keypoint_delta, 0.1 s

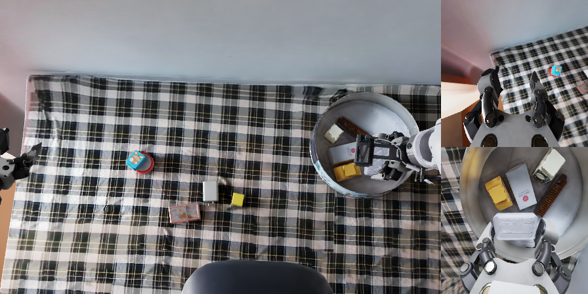R 376 1196 250, -36 93 7, 16 -1 99, 86. L -418 1038 254, 28 53 80, 94 1 -33, 60. Camera 1256, 0 97 23, 100 0 0

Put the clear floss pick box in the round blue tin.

R507530501511500535497503454 L500500500504500498495500502
